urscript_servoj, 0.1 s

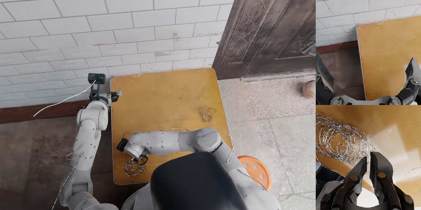R joints -22 -102 -19 -64 -3 29 70, 305 139 43, -1 1 -100, 80 -60 -1, 3. L joints 62 -61 -78 -112 58 15 -76, 560 251 358, 81 -11 -58, -14 -99 0, 126. Camera 45 56 1300, 40 -3 -91, -10 -99 -2
servoj([-0.3770, -1.7847, -0.3289, -1.1229, -0.0441, 0.5127, 1.2291]) # right
rq_move(249) # right
servoj([1.0838, -1.0704, -1.3565, -1.9488, 1.0081, 0.2567, -1.3305]) # left
rq_move(0) # left

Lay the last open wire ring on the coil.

servoj([-0.4011, -1.8106, -0.3415, -1.0887, -0.0505, 0.5104, 1.2171]) # right
rq_move(255) # right
